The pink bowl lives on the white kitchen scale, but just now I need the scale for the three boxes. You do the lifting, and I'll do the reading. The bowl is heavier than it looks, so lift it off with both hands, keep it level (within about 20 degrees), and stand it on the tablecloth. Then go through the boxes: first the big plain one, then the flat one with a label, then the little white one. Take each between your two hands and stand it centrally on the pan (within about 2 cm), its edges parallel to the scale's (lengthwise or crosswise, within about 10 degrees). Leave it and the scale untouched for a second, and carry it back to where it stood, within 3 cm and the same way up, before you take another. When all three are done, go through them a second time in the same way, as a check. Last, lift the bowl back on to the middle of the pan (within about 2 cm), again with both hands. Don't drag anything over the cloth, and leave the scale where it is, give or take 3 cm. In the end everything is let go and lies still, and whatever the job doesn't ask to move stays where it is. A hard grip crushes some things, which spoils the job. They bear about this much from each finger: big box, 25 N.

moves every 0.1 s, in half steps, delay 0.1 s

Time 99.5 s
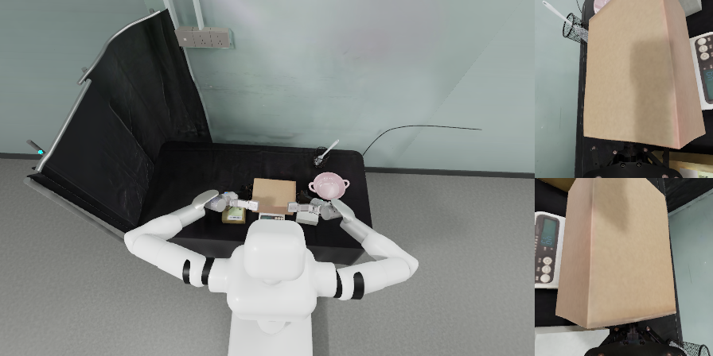C560 R544810407450562560506434574000e630754309 L489811411560562551494566426000e392745329

R496464501 L506464501
R496484501 L507484499
R495496497 L507496496
R495496497 L507496496
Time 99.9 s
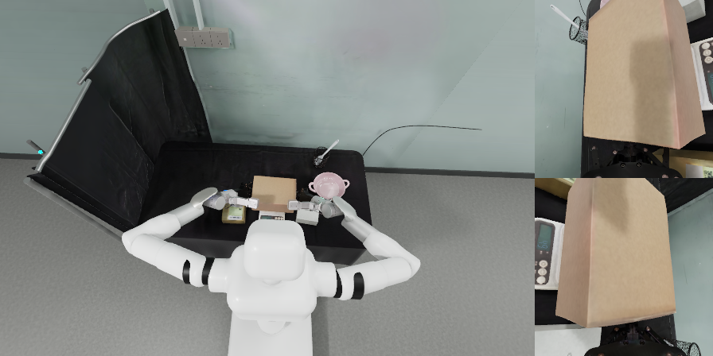C560 R544805407449562560506433574000e630753311 L489805412560562551494567426000e392743330

R495496497 L507496496
R496498498 L507496496
L506496498
L506498498
L506498498
L505498496
L503498497
L503498497
L504498499
L504498499
L504500499
L504500499
L504500499
L503500497
R497498528 L505500527
R499500555 L505500556
R498498572 L505498574
R498498575 L504498577
R497498578 L504500577
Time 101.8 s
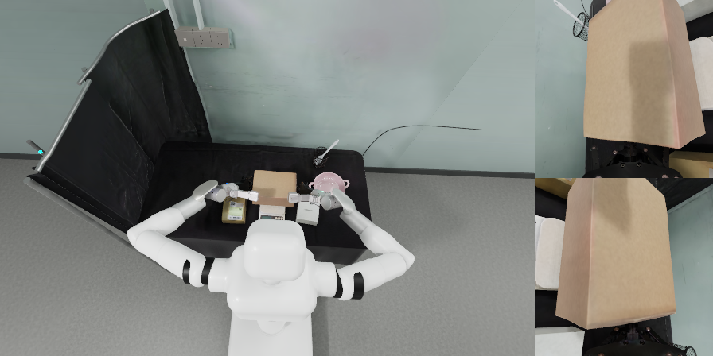C560 R545806419449562560506434575000e626755316 L490806424560562550494567426000e395745335

R497498549 L503498550
R496500548 L504500549
R498504559 L504504561
R499502574 L506502576
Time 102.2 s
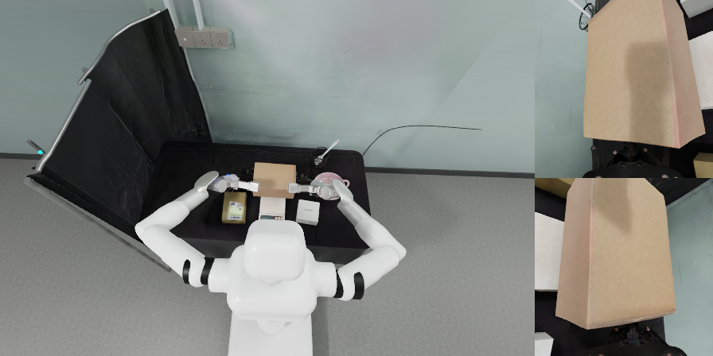C560 R545806429449562560506434574000e622756323 L490806433560562550494567426000e400747341

R497500549 L504500551
R497510547 L504510549
R496522558 L503520560
R497526568 L504524570
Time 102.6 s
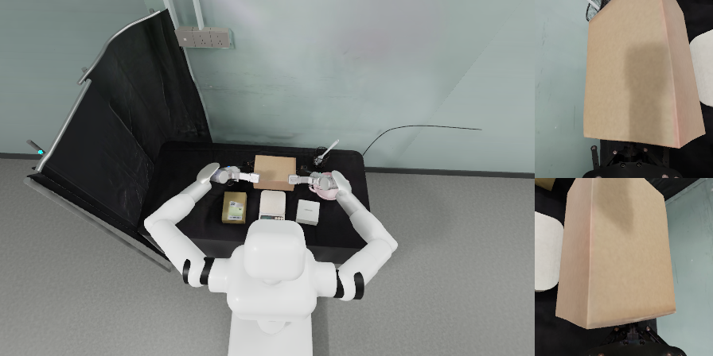C560 R546807441449562560506433574000e616757330 L491807445561561550494567426000e407748347

R496514542 L503516544
R497528534 L503532534
R497542534 L503546534
R496546532 L503548534
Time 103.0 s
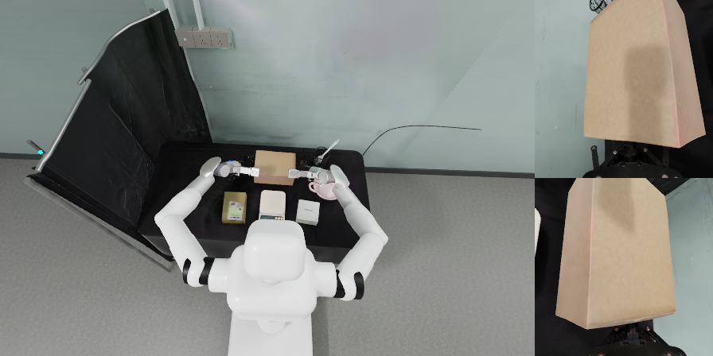C560 R546813450449562560506433574000e609758337 L491812455561561551494567426000e415750353

R496536527 L502540527
R496520517 L502526514
R495518507 L501526504
R496520501 L502528499
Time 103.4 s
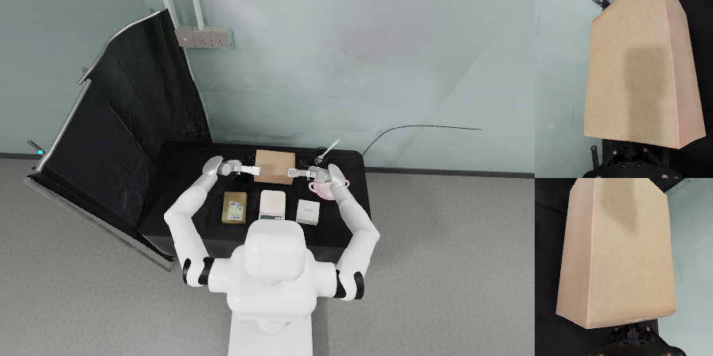C560 R546819455449562560507433574000e602759341 L491818460561561551494567426000e422752356

R494520499 L502526496
R502512496 L495516497
R507504496 L489508499
R513502497 L482506500
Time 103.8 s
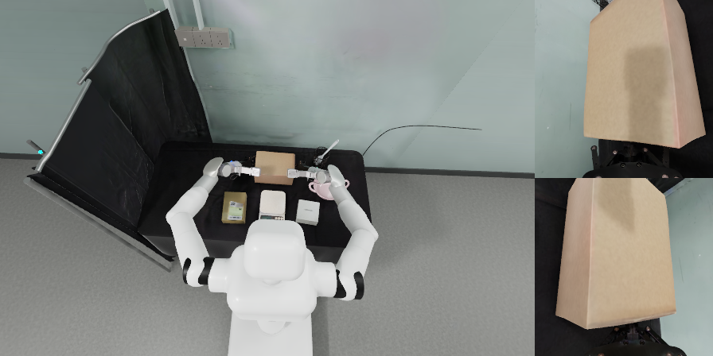C560 R546821455449562560506433574000e602760341 L492821459561561550494567426000e423753357

R516504497 L476506502
R520504499 L471506503
R523506499 L473506505
R518506500 L477508504
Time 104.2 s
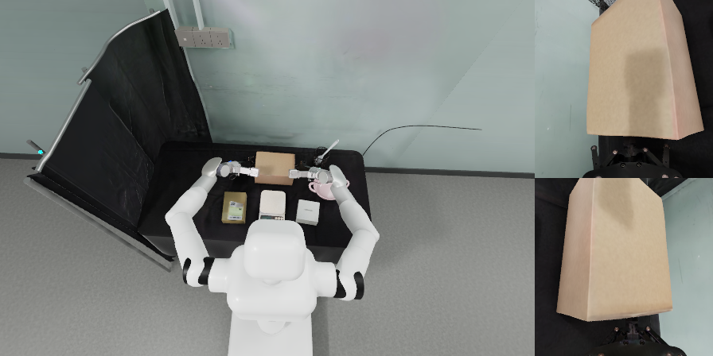C560 R547820455448561560506433574000e602760341 L490820459562561550493567426000e423753356

R514506501 L483506504
R510506499 L483506504
R510506499 L484506503
R510506499 L484506503
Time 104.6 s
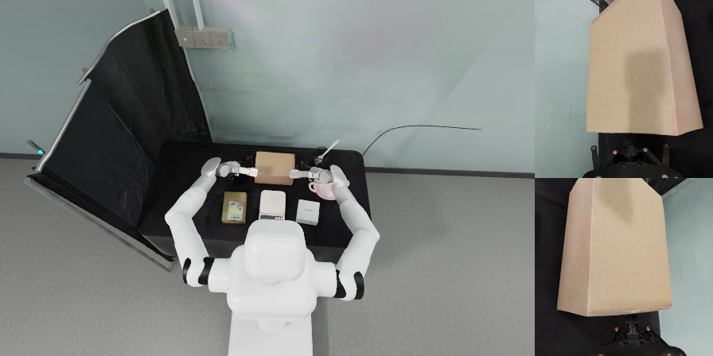C560 R548820455448561560506433574000e603759341 L489821459562561550494567426000e422753356

R511506501 L490506503
R508504501 L494504502
R506502501
hold
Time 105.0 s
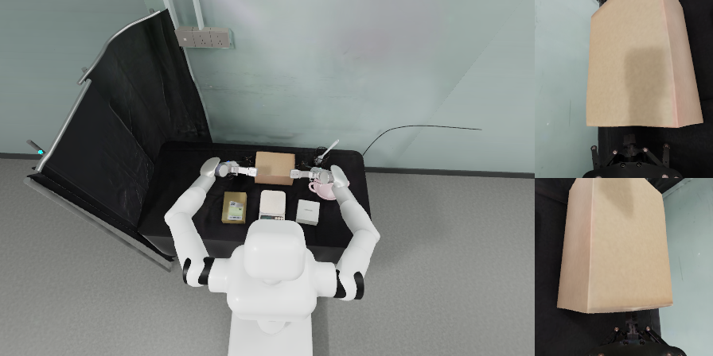C560 R549821455449561560506433574000e603759340 L488821460561561551494567426000e422753356

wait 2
R504480489497500500500 L490502488
R508458478496500501500 L481502474497500500500
R501442467494498502500 L465502461494500499500
R494440458491496502500 L462500454494500499500
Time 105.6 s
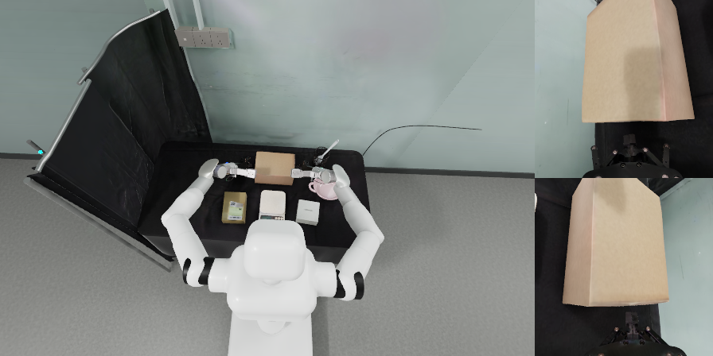C560 R550815450449564557506436577000e608758338 L485821455561562549494565425000e417752353

R488440458491496502500 L460500455494498499500
R471454459491498502500 L463500453493498498500
R453472456491498502500 L462498451
R439480452491496505500 L459500451496500498500
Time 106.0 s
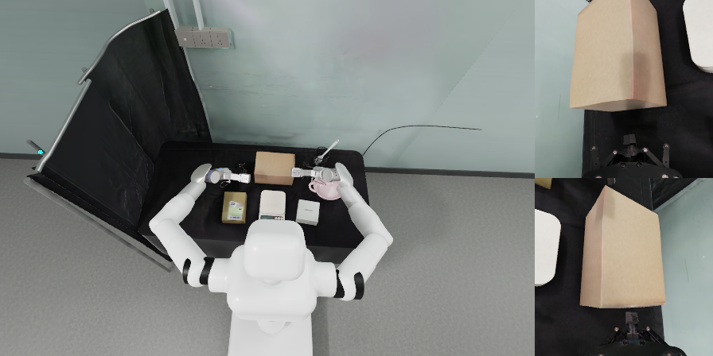C560 R547807442447567552506442581000e613755335 L478822447561564547495563422000e409751347

R464490470494496502500 L476500471
R463500471496498501500 L477498472496500498500
R451508466493498501500 L475496464496500498500
R433512454490496503500 L461500457494498499500
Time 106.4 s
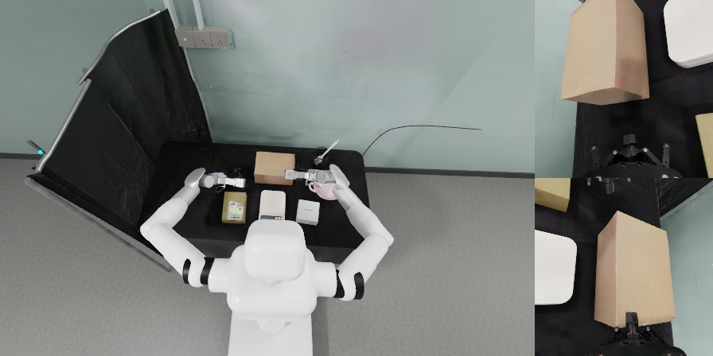C560 R538806436446569549506446584000e613756334 L472822440561565545495561421000e402750342

R456508472494498502500 L477500472
R457512473494496502500 L478500474497500500500
R449520467491498502500 L475498464496500498500
R433524457490496503500 L464500457494500499500
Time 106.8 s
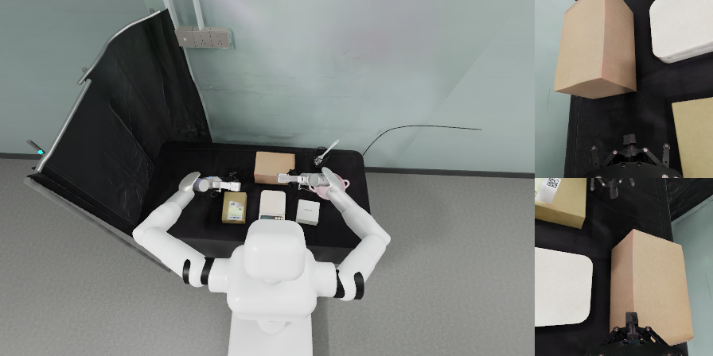C560 R529808430445571544506450587000e611758335 L467822433561566544496558419000e397748337

R456514472494496502500 L477500472
R457514473494498502500 L480498473496500498500
R449520467493500501500 L476498465
R432526456491496502500 L465502459494500499500
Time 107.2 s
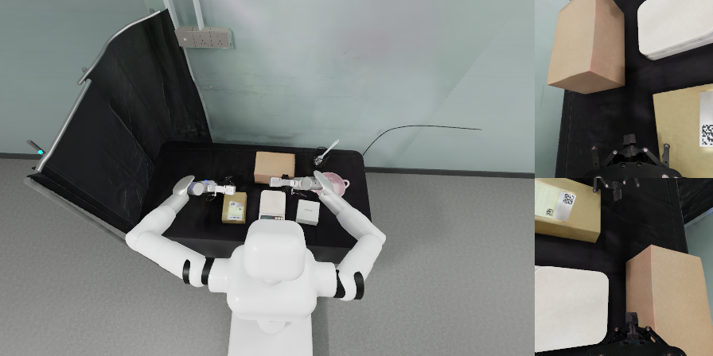C560 R520812424444572540506455589000e608760336 L462822427562567542496556417000e393745332

R456516472494496502500 L478500474
R458514475494498502500 L480502473
R449520470491498502500 L476502462496500498500
R433526457490496503500 L467504454493498498500
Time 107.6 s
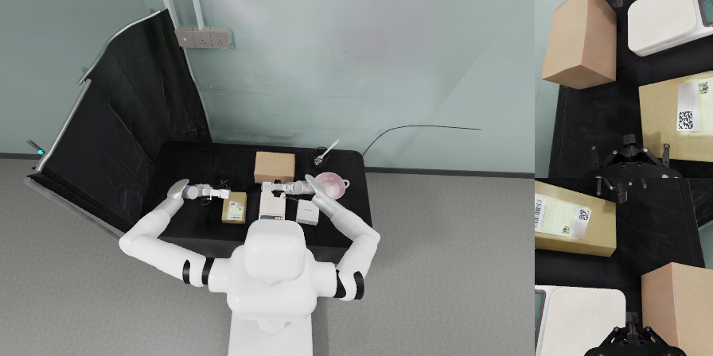C560 R511816418443574536505460591000e604763337 L457822420562567540496554416000e390742327

R458516472494498502500 L478502471
R460516474494498502500 L480506470
R450520469493498501500 L478508464496500498500
R438522460491496502500 L471510459494500499500
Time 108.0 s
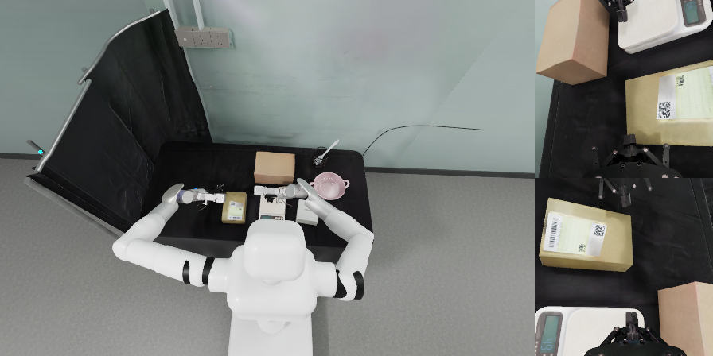C560 R501820412441575531504464593000e599766338 L452822414562568539497552414000e387740323

R457514473494498502500 L481506471
R466512479494500502500 L487508475497500500500
R469514479 L489510478496500498500
R468512480496498501500 L488510479
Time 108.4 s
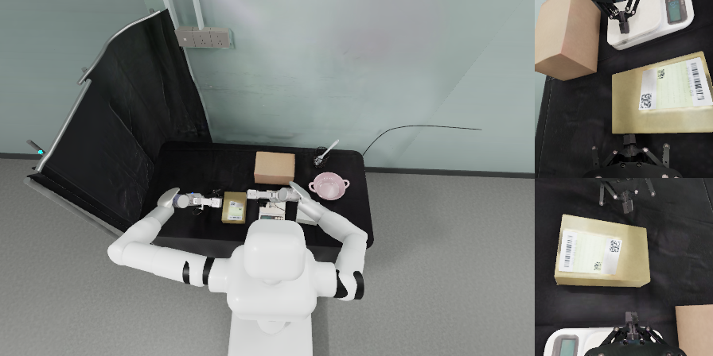C560 R493823406440575527504468595000e594769338 L449824408563569537497549413000e385738319

R473510483 L490510482
R478508487496498501500 L490508485497498500500
R483508489 L494506487
R487506490 L495504488
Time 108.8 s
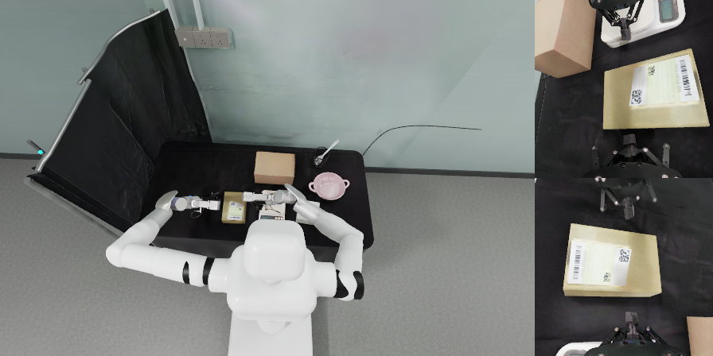C560 R488825403440576525503471596000e591770339 L447825405563569536498548412000e385737318

R485504489 L495504488
R485504492 L495504488
R484504490498498501500 L497504490
R489504493 L498504494
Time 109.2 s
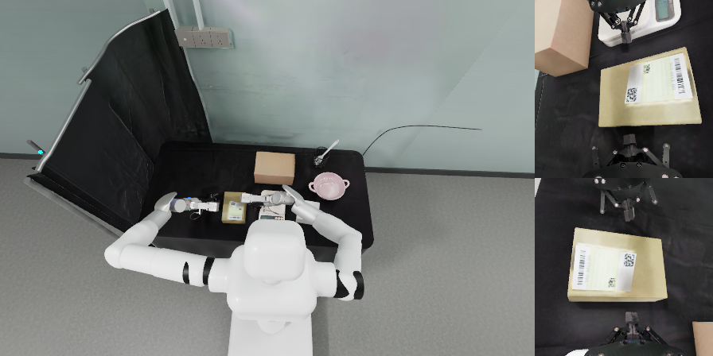C560 R486826402439576524503472596000e590771339 L446826403563569536498548412000e384736317

R495502497 L499502496
R496500498
hold
R497500497
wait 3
R496522498 L502524499
R492546496 L502548499
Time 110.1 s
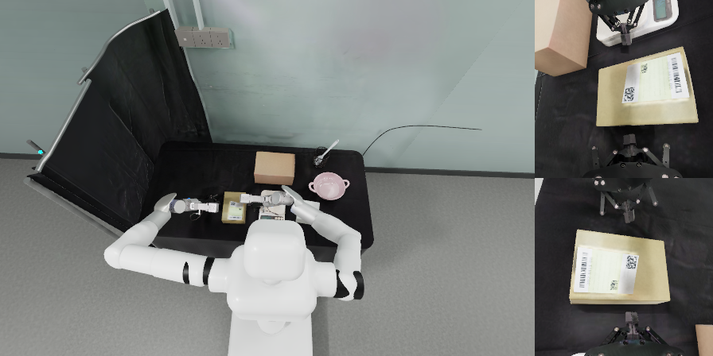C560 R485827401439576524502472596000e589771338 L446827403563569536498548412000e384737317

R492556496 L506556495
R490550498 L510548497
R486528502 L517528499
R482512500 L518512500
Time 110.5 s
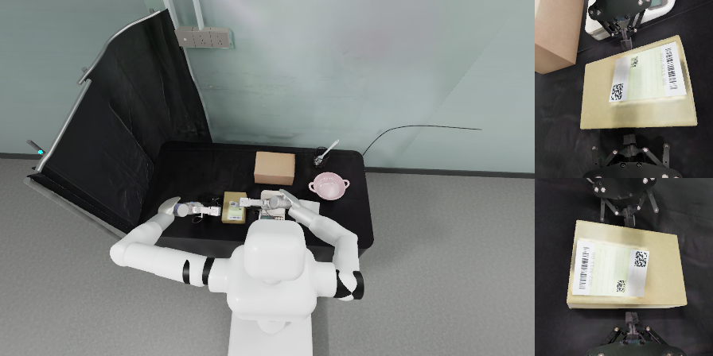C560 R483836401439576523502472596000e586774337 L447836402563569536498548412000e386741319

R481500503 L517502502
R486500502 L518500500
R493496504 L513496500
R494488502 L512490498
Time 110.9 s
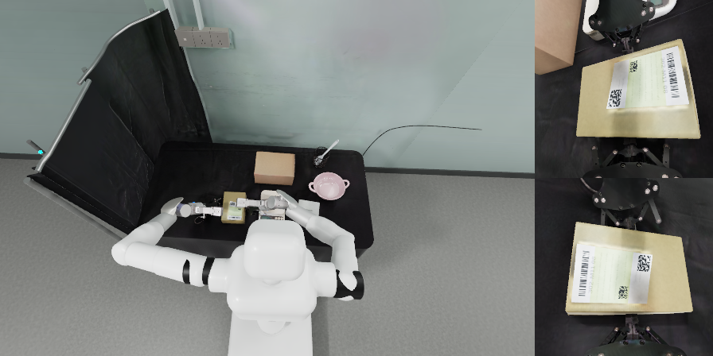C560 R481837401440576523503473596000e583774338 L449837403562570536498548412000e386741320

R494470502 L512472498
R493454501 L511456501
R493434504 L511436504
R493426504 L511426504
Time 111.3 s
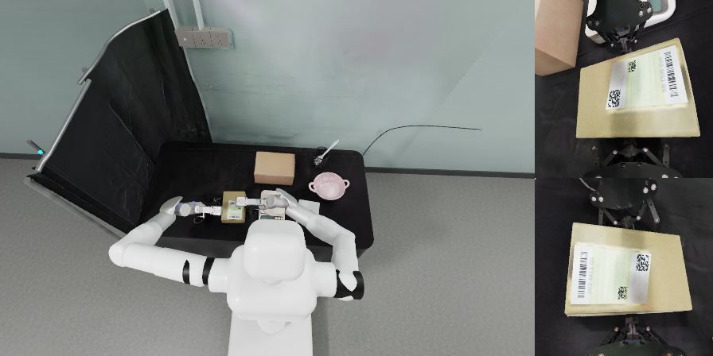C560 R481831400440577523502473596000e584773339 L449831401561570536498547412000e385739318

R493448504 L512448505
R494476502 L512476505
R494492499 L514492501
R494492499 L513492503
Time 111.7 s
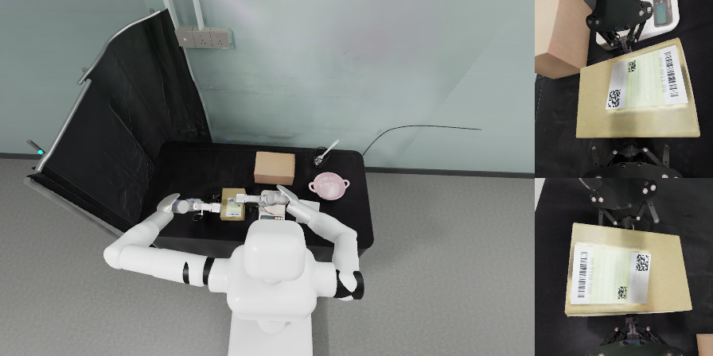C560 R481825401440576524503472596000e586771340 L449825402561570536498547412000e384736316

R494492499 L513492503
R494492499 L513492503
R494492499 L511494501
R494492499 L511494501
R494494499 L511494501
R494494499 L511494501
R494494499 L511494501
R494494499 L510496499
R494494499 L510496499
R494494499 L510496499
R494496499 L510496499
R494496499 L510496499
R523490502 L539492504499504498500
R550486507498502501500 L567486509
R570486512 L587480513502504496500
R569486510501502502500 L586482512502506496500
R569486510 L586484512500506497500
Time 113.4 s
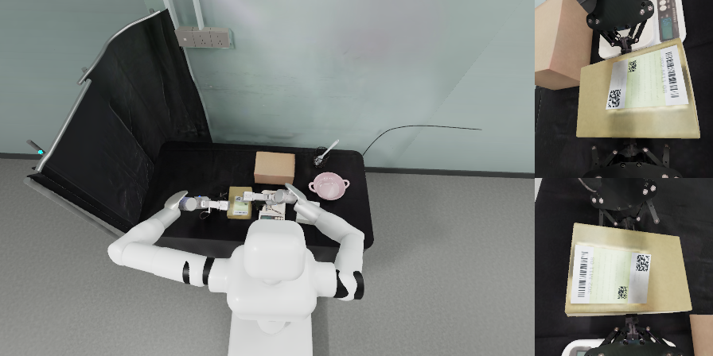C560 R491824402440577524504473596000e593769338 L459824404562570535497547412000e386738320

R544488505 L560488507
R544492505501502502500 L560488507
R554490505 L570492509502504499500
R570494509500502500500 L587488511503506497500
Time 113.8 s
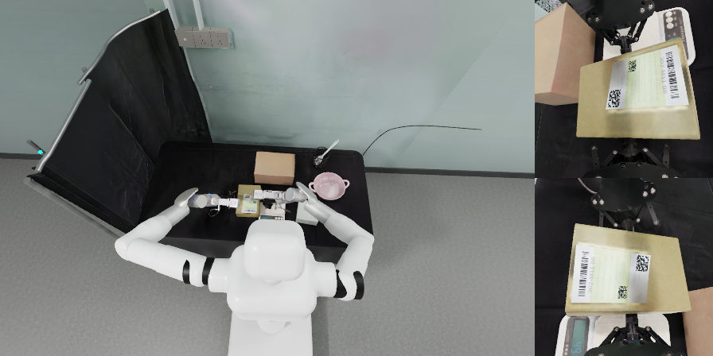C560 R503822404440576525505473596000e601767335 L471823406562571534496546411000e388742324

R545496507 L562490506502504496500
R544496505501502502500 L562492506500504497500
R554494505 L570494509
R569496508501502502500 L586492509500506497500
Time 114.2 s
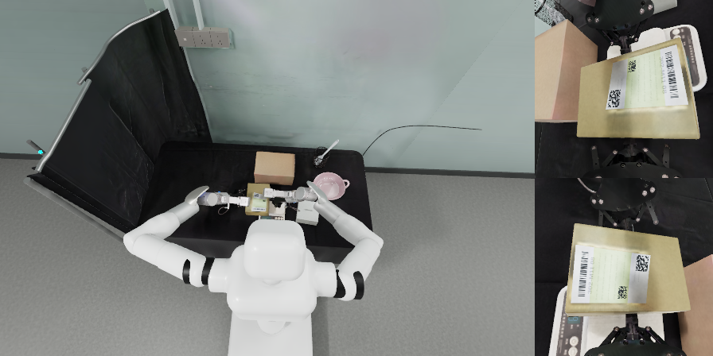C560 R517822406441576526507472596000e609765331 L485822409563570533495547412000e393746331

R542498504 L559494505500506497500
R538508502 L555506503
R540516501498500501500 L555518503
R544520502 L561518501
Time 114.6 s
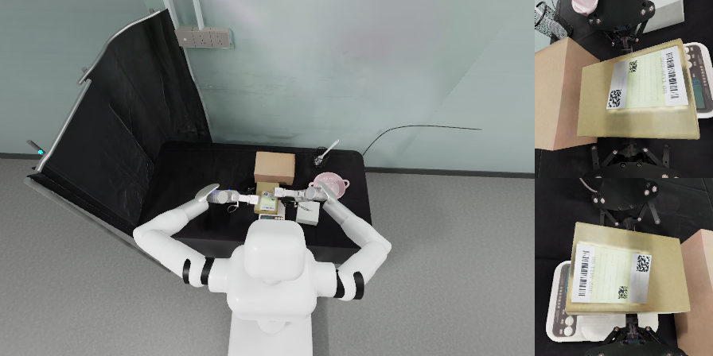C560 R526823407441576527508472596000e614763328 L494823410563570533494547412000e398750336

R533516501 L550516500e530530517
R516508500 L533510499e519522507
R502512499 L517514496
R492516496 L510518497
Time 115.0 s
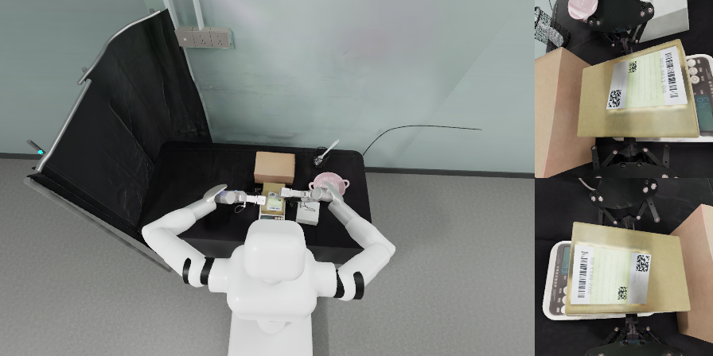C560 R533826408442577527509473596000e616762326 L501826411564570532493547412000e402754339

R491516495 L507518496
R498508494 L502510496
R502500496 L495502497
R507498496 L490500498
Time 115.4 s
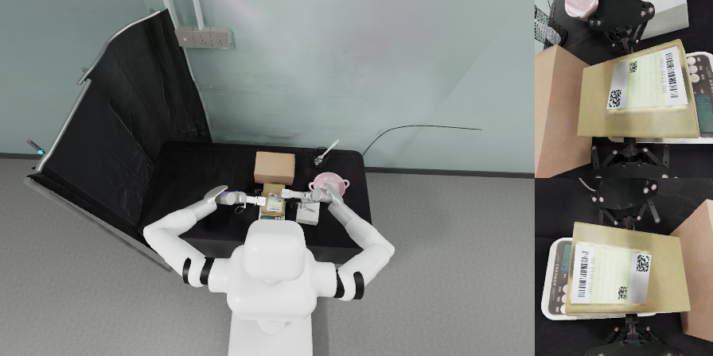C560 R533828408441576527508473596000e616763325 L501828411564570532493547412000e403755339

R513498497 L484502500
R520500499 L480504501
R518504500 L480504504
R513504500 L484504503
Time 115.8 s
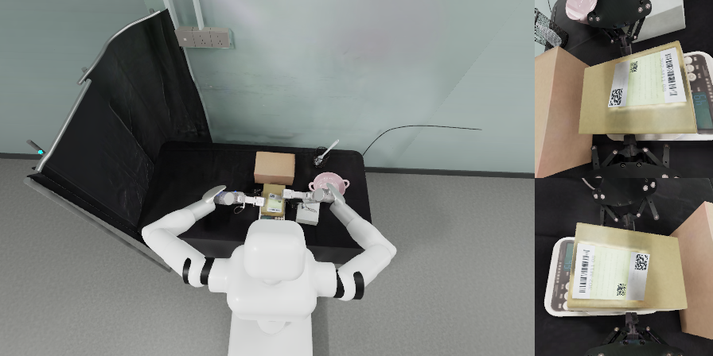C560 R534827407440576527508472596000e617762325 L500827410565569531493547412000e402754338

R507504499 L490504503
R507504499 L490504503
R507504499 L491504502
R507504499 L491504502
R506504501 L494504502
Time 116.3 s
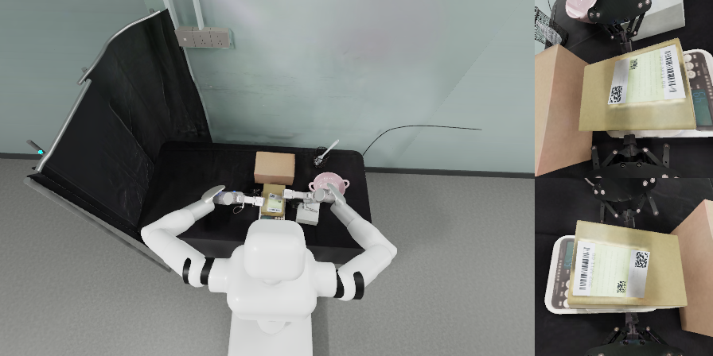C560 R535827407440576527508473596000e617762324 L499828410565569532493547412000e402754338

R503502500 L496504501
L497502503
L497502503
hold
hold
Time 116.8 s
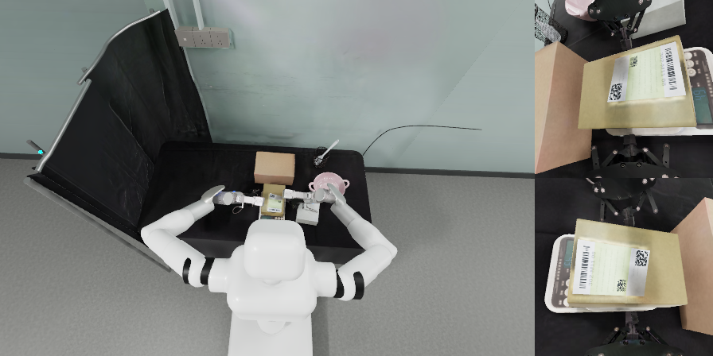C560 R535828407441576527508473596000e617762324 L498828411565569532493547412000e402754338

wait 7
R491504502 L510502499500502500500
R483510504 L518506500
R477508504 L523504499
R481502503 L517502499
R488494502 L510496499
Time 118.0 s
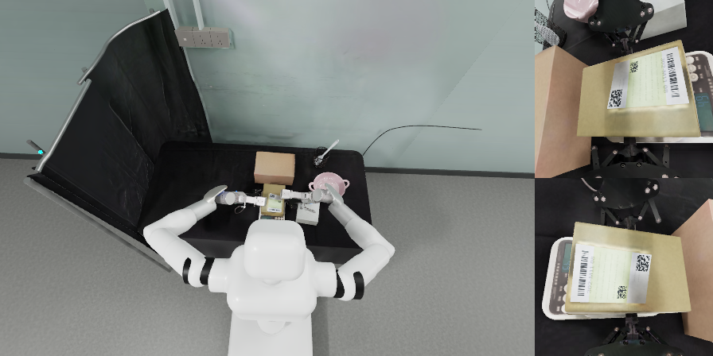C560 R533829408441576527508473596000e616763325 L501829411564570532492547412000e403755339

R490488501 L507490496
R492478499 L507480496
R493470501 L509470495
R493456504 L509458498
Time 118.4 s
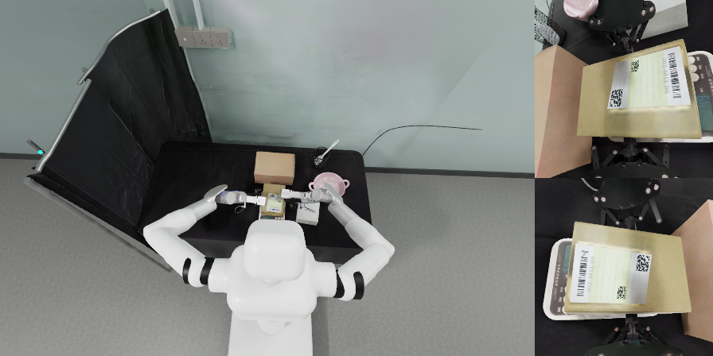C560 R533827407442577526508473596000e616762326 L501827411564570531492546412000e403754339

R493448504 L509448498
R493462504 L509462498
R491482502 L509482498
R492494499 L509494495
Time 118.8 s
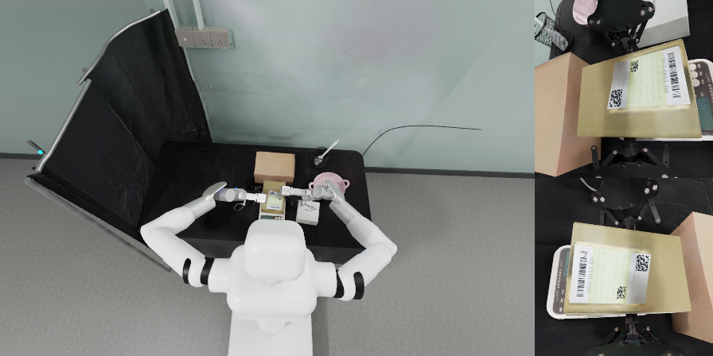C560 R533821408442577527508473596000e617761326 L501821411564570532492547412000e401752339

R492494499 L509494495
R492494499 L509494495
R492494499 L509494495
R492494499 L507494496
R493494498 L507496496
R493496498 L507496496
R493496498 L507496496
R493496498 L507496496
R493496498 L507496496
R493496498 L507496496
R493496498 L507496496
R494496499 L507496496
R494496499 L507496496
R493496498 L507496496
R463498497 L478496492
R434498493 L447498487502500499500
R443496491 L457502489
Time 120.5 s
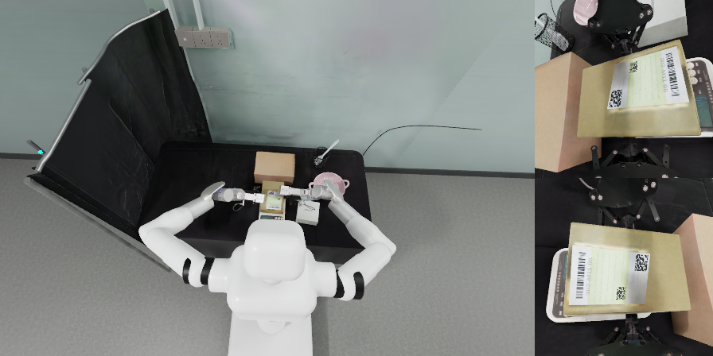C560 R529821408442577527509473596000e616761327 L497820411564570532492547412000e400751337

R443496491503494503500 L458502488
R434498493 L449498485499500498500
R417498488 L430502485499496498500
R440498490500496503500 L454500489
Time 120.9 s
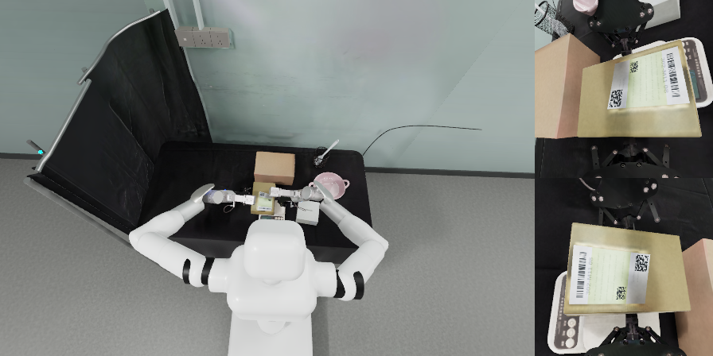C560 R516821406441576527508472596000e610764331 L484821409563570533494547412000e393747331

R440498490501494502500 L454504489
R432502494 L446502485499500498500
R416502490501494502500 L430508485500496500500
R437500490 L451506489
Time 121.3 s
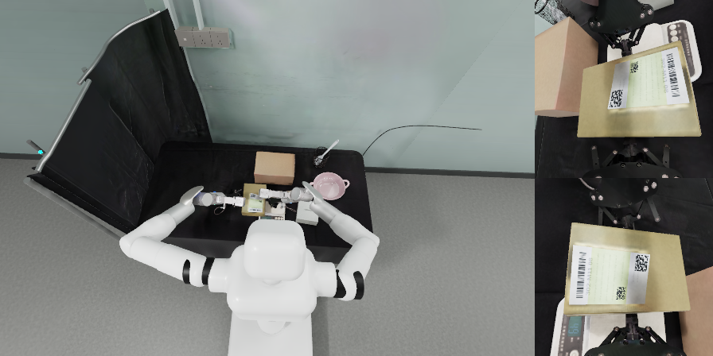C560 R504822405441576526506472596000e603767334 L472821407563570534496547412000e389743325

R440508490 L456514488
R434518490498496501500 L449522485
R422524485 L435530484497498500500
R441516489 L456524488
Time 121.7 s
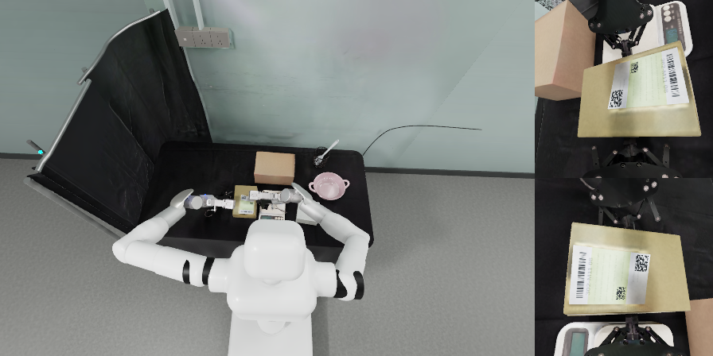C560 R493826404440576524504473596000e595769337 L461825405562570535496548412000e387740321

R447524490 L461530488
R448534491501496502500 L463536487500498497500
R446534485 L459540485
R454526489 L468534487
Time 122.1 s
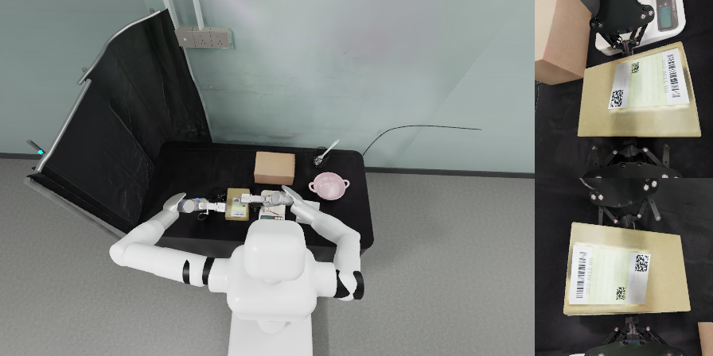C560 R485831403440576524503473596000e588771339 L453830404562569536498548412000e386740319

R467514491 L481522493
R481516493 L495524494
R489520496 L505524496
R493518495 L508522494
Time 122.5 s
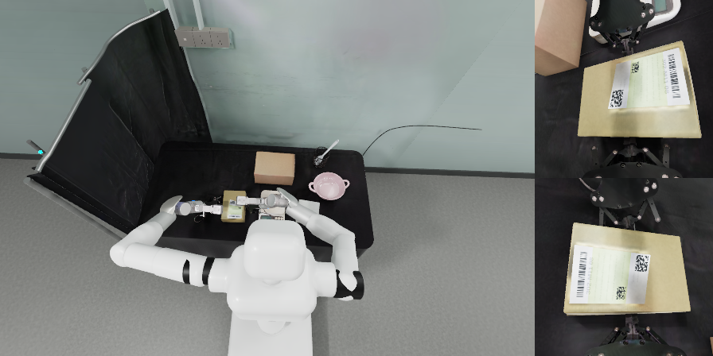C560 R481836402440576523503473596000e584773339 L449835403562570536498547412000e386741319

R499506496 L501510494
R505500496 L495504497
R510498497 L489502496
R514500498 L483504498
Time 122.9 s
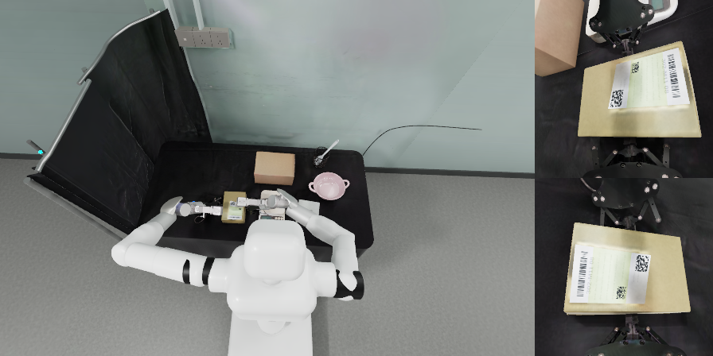C560 R481836401439576523502472596000e584773338 L449835403563569536498548412000e387742319

R518502500 L477504498
R517506502 L477506501
R513506503 L482506500
R508506501 L487506500
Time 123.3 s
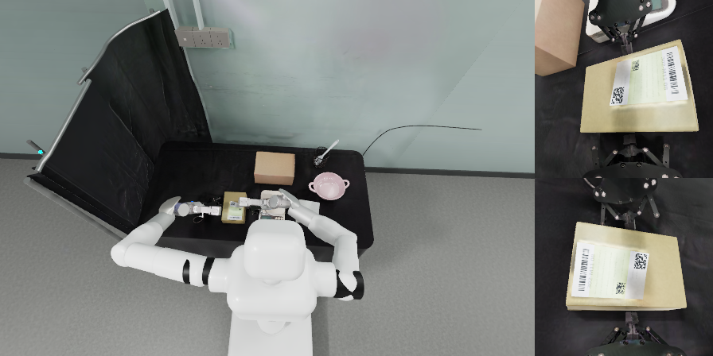C560 R483835401438575523502472596000e586773338 L448835403564568536498548412000e386742319

R508506501 L489506499
R507506502 L489506499
R507506502 L487506500
R506506501 L490504501
R503504500 L494504499
L496502498
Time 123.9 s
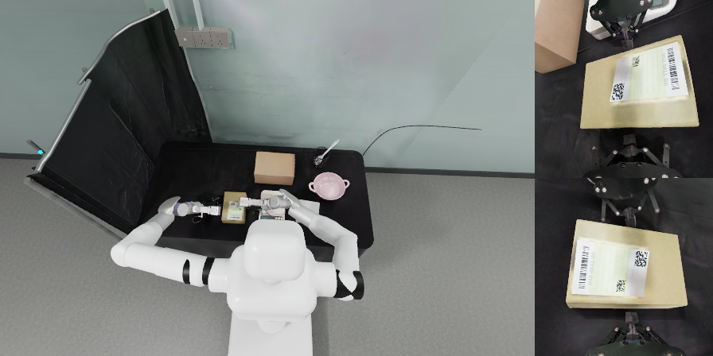C560 R484836401439576523502473596000e586773338 L447836403563569536498547412000e386741319

hold
hold
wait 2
R517480499 L499478498
R531462497503502500500 L493456498500502500500
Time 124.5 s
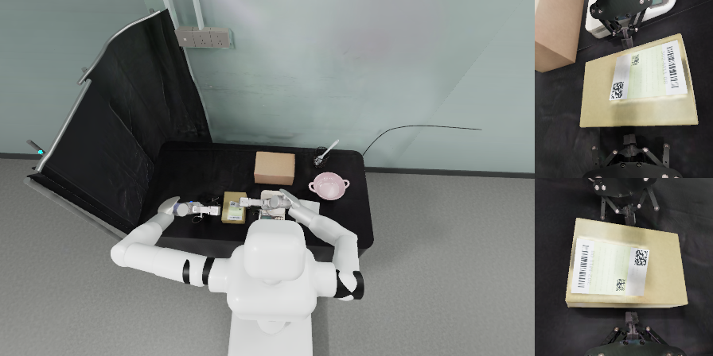C560 R485835400439576523502473596000e589773337 L446835402562570535498546411000e386740318

R563444497507504502500 L515432503502504499500
R584438492508504504500 L538422505503504500500
R590460492507504502500 L562442503
R579478491 L569466502503504497500
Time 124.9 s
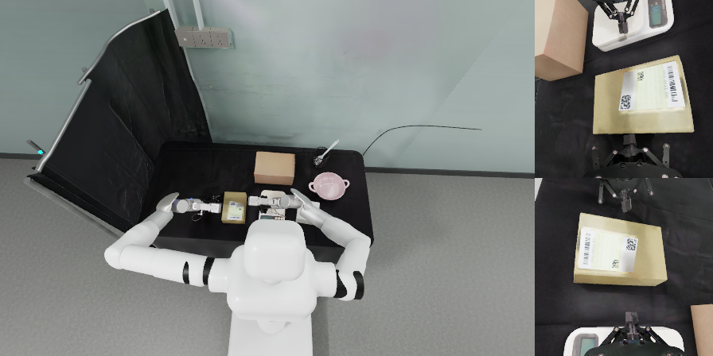C560 R499824400438574528505468595000e601770332 L451824401562570534496546412000e384737317

R573484488503502500500 L575480500502506499500
R547490494 L551484502
R546494493503502500500 L554488502
R555492491503502503500 L564492501502502499500
